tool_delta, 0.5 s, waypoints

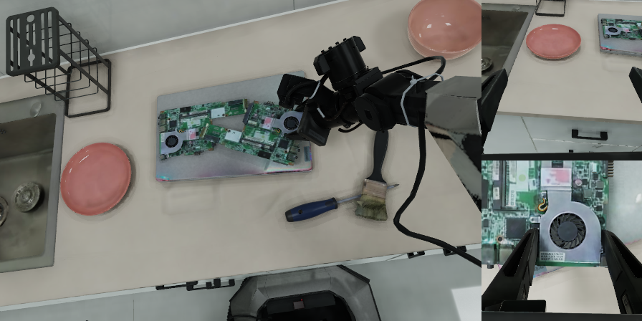R -9 647 307, -62 76 22, 34 1 94, 51. L -373 519 -71, -19 18 96, 98 -2 20, 106. Camera 720, -17 93 34, 98 18 0

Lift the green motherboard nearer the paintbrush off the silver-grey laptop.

R499479499472500532459 L504509567496466502496
